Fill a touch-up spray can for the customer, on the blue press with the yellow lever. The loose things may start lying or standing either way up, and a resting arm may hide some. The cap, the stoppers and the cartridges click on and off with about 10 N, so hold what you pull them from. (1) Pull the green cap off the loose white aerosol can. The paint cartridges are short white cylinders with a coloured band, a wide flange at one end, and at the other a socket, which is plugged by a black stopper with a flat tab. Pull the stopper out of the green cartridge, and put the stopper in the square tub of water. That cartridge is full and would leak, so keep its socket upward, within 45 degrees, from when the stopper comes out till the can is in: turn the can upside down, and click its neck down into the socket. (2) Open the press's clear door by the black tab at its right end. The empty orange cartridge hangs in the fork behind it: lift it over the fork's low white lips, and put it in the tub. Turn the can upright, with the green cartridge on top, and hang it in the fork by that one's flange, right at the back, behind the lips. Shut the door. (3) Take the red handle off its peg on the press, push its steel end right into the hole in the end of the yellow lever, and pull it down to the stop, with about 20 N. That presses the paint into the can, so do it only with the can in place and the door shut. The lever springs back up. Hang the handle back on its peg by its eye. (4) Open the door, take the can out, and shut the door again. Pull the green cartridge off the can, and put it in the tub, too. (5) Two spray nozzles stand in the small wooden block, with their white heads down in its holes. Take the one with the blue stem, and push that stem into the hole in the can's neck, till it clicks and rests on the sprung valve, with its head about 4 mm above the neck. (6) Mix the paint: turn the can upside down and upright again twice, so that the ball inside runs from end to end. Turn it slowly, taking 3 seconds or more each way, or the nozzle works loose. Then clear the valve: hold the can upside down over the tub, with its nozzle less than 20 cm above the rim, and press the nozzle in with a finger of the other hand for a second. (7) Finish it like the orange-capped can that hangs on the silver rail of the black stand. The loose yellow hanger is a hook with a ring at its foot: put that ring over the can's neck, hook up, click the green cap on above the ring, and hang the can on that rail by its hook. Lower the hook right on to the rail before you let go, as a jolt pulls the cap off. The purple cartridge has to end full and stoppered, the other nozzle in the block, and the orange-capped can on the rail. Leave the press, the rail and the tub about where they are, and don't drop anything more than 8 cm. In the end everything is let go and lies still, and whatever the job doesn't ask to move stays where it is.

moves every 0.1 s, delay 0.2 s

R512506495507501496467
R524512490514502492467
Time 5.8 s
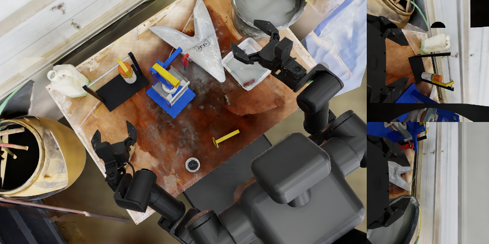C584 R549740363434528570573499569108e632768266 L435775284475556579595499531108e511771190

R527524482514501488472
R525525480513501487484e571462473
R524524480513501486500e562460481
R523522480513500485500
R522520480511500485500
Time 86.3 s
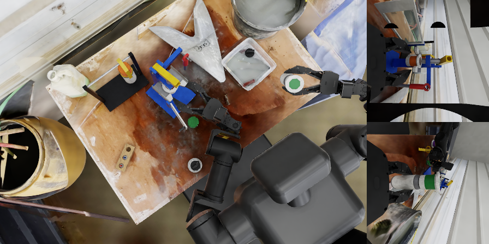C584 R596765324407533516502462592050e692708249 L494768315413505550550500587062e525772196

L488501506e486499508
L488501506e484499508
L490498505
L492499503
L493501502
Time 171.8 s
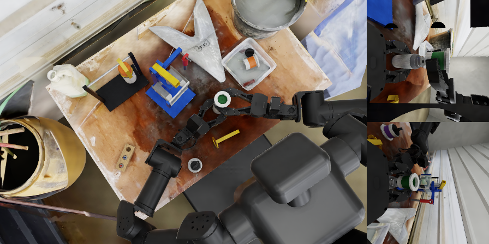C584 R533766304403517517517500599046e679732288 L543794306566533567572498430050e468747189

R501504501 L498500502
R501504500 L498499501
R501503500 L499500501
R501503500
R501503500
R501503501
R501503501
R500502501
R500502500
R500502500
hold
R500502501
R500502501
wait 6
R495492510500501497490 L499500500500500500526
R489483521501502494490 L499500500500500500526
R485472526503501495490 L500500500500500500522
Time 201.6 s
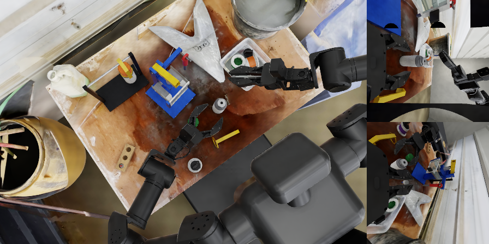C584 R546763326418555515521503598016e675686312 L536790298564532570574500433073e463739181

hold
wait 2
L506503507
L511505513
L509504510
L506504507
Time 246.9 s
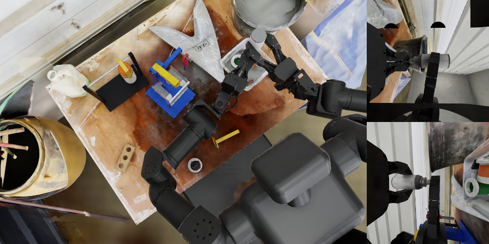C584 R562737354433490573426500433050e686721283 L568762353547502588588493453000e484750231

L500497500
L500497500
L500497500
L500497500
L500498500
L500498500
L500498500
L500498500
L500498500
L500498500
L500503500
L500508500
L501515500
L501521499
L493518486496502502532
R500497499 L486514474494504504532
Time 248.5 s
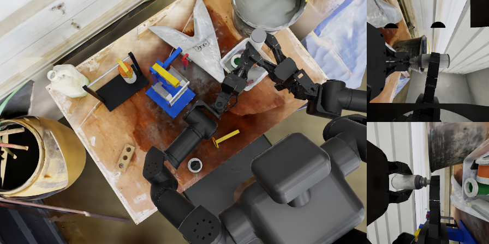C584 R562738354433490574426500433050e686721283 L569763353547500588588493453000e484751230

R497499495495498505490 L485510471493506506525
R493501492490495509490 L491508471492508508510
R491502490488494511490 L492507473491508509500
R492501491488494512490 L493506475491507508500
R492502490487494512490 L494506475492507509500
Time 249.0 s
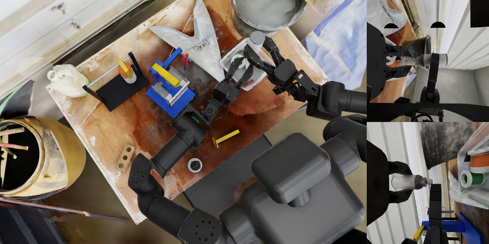C584 R560741351430494571430487430050e686722283 L563765341555512583584496445030e473745224

R492502490487494512490 L495508475492507509500
R491501490487494512490 L495507475491506509500
R490501489486493511490 L498507473491507509500
R489500487486493511490 L501505472492507509500
R489499486487493511490 L501506472491507509500
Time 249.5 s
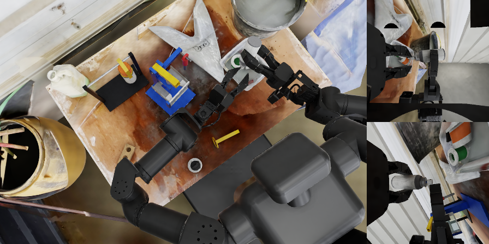C584 R557745347424497565442455432050e686724281 L559765330560531574578500437032e462733219

R488498485486493511490 L499507472491507509500
R488497485486493511490 L498507473492506510500
R487496485486493511490 L498508472492506510500
R487494485486493511490 L498509472491506509500
R487493485486494511490 L497510472490506510500
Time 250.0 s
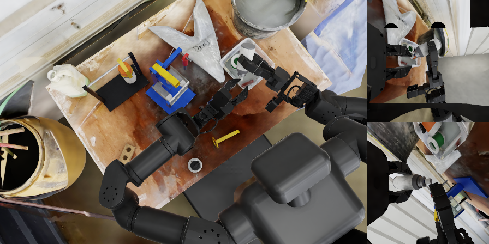C584 R553750342419503558458428445050e686724282 L558764318561549562570503429032e456722219

R486492485486494511490 L496512471490506511500
R488496486485494510490 L494509474492505510500
R491501490485495508490 L493507475492504510500
R490500490485495508490 L492508475492504511500
R490500490485495508490 L492508475493505511500
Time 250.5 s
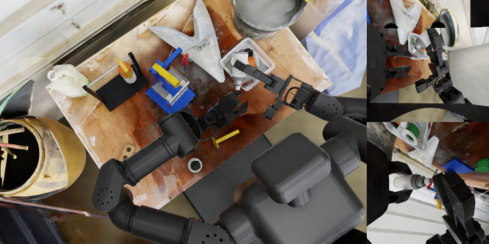C584 R548752335413505549477409467050e685725283 L557766304557566548562503421032e454712221

R491501490485496507490 L492509475492504510500
R491502490484496507490 L492509475492504510500
R491502490484496507490 L491509476492504511500
R491502491484496506490 L490510476492504511500
R491502491483496506490 L489510477493504511500
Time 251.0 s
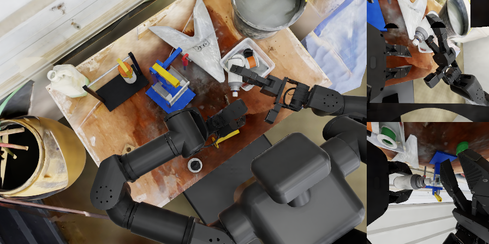C584 R544754330409507541489401493050e684725284 L555767293549579535555503417032e455704225

R491501491483496506490 L489512476492503511500
R491502491484497505490 L489514476492503511500
R491502491484497505490 L487515478492503512500
R491503490483497505490 L485519479492502512500
R491503491483497505490 L485521481492501512500
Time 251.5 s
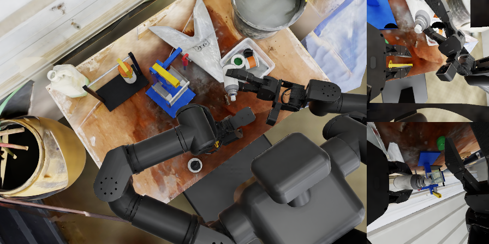C584 R540758324406511531498404529050e683728285 L552771279535592520548502412032e459696234

R491502491483497504490 L487529483493501511500
R491502491482497503490 L489535488495501509500
R491502491482497504490 L491525491495500505500
R491502491483498504490 L493511495497500503500
R491503491483498502490 L495505498
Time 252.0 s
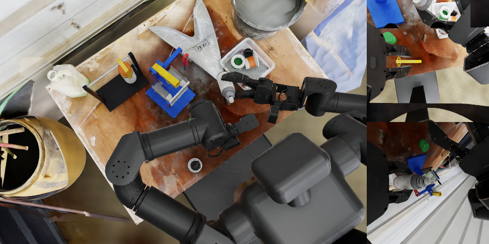C584 R536761319404515523501418557050e681731285 L548781272520597512545502411032e464694241

R491502490482498502490 L495504497
R491502491482498503490 L495504497e500495499
R491503490482498502490 L495504497e500495499
R491502491483498501490 L495504497
R491502491482498501490 L495504497
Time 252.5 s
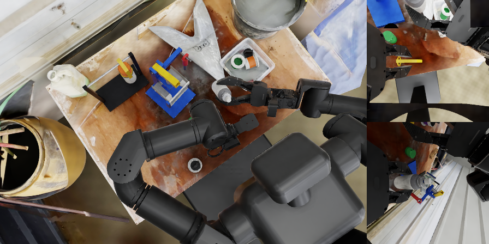C584 R533765313402518513501443582050e678736283 L548783272519598511545501411032e465694242

R491501491484499501490 L495504497
R493501493487499501490 L495504497
R494499494489499501490 L495504497
R496499498495500500490 L495504497
R496498497495500500490 L497503498
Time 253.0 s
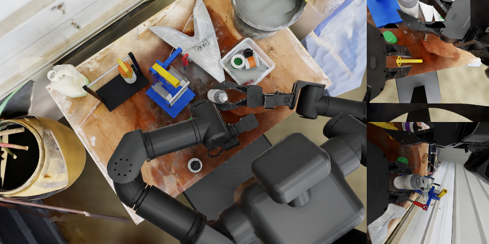C584 R529768308402520504498471596050e675740282 L548783272519598511545501411032e465693242

R495498496493499501490 L498502499
R495499496492499501490
R495500497492499500490
R496499497495499500490
R498496499
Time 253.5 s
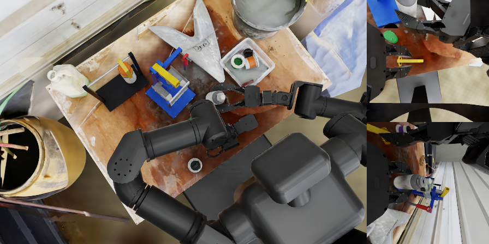C584 R527770306402521500497487599050e674742281 L547784271518598510545501411032e465694242

R499496500
R499496500
R499497501
R499497501
R499497501
R499497501
R499497501
R499498501
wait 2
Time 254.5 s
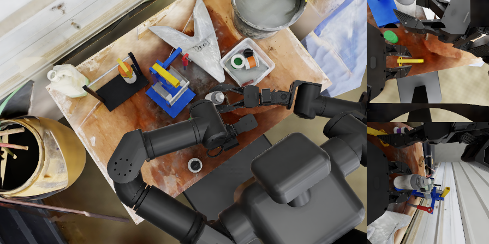C584 R526769306402521499497490599050e673743281 L547784271518598510545501411032e465694242

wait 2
L502508502
L503514503
L504515502
L503510501
L503508501
L503507501
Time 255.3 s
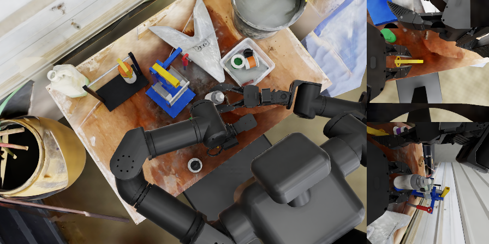C584 R526769306402521499497490599050e673743281 L547788272517598510545501411032e466697243

L503506501
L502506501
L502507502
L503507501
L503504500
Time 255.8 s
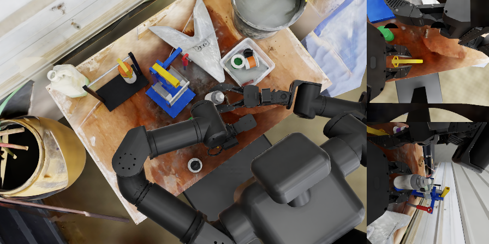C584 R526769306402521499497490599050e673743281 L548792272518598509545501411032e466699244

L502501501
L501500502
L501499502500500499467
L501499501500500499467
L501499502501500500478
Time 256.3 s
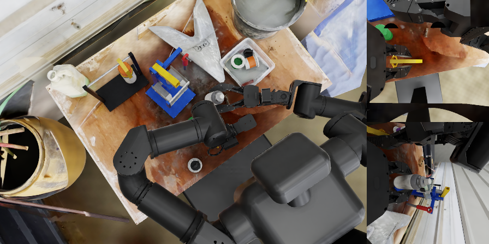C584 R526769306402521499497490599050e673743281 L548794272518598509545500411027e467701244

L501500501501500500487
L502500500500500499487
L502499500500500499487
hold
hold
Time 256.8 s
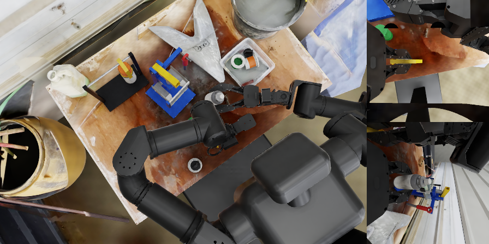C584 R526769306402521499497490599050e673743281 L548794272518598509545500411014e466700243

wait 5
R501501502498501497490 L498485498500500497490
R501502504495502495490 L496471496500500494490
R500500505495501495490 L493464498502500493490
R500500503498501497490 L495478499502500496490
R499505500498500495490 L494479499502499493490
R498512496496500492490 L492471496502499487490
